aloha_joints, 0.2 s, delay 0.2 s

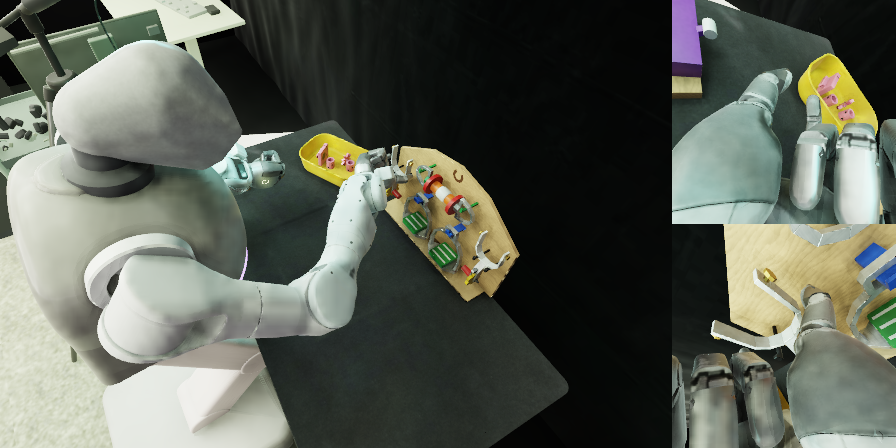R joints 62 -9 27 60 115 -11 6, 658 58 192, 100 -2 0, -2 -100 -1, 89, tips -63 -46 200, -62 -152 199, -27 -79 96, -7 -82 91, 12 -87 82. L joints 7 -59 51 129 114 46 33, 372 313 144, 57 81 -15, 79 -59 -18, 29, tips -51 75 195, -50 113 195, -26 79 97, -7 82 92, 11 86 82. Camera 86 -554 926, 32 54 -78, 86 -51 0
[0.117, -1.023, 0.892, 2.244, 1.991, 0.802, 0.571, 0.30, -0.051, 0.075, 0.195, -0.050, 0.113, 0.195, -0.026, 0.079, 0.097, -0.007, 0.082, 0.092, 0.011, 0.086, 0.082, 1.087, -0.148, 0.479, 1.039, 2.012, -0.195, 0.105, 0.94, -0.063, -0.046, 0.200, -0.062, -0.152, 0.199, -0.027, -0.079, 0.096, -0.007, -0.082, 0.091, 0.012, -0.087, 0.082]

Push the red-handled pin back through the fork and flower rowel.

[0.117, -1.023, 0.892, 2.244, 1.991, 0.802, 0.571, 0.34, -0.051, 0.076, 0.195, -0.050, 0.112, 0.194, -0.026, 0.079, 0.097, -0.007, 0.082, 0.092, 0.011, 0.086, 0.082, 1.078, -0.156, 0.480, 1.064, 2.013, -0.187, 0.120, 0.96, -0.063, -0.046, 0.200, -0.062, -0.152, 0.199, -0.027, -0.079, 0.096, -0.007, -0.082, 0.091, 0.012, -0.087, 0.082]
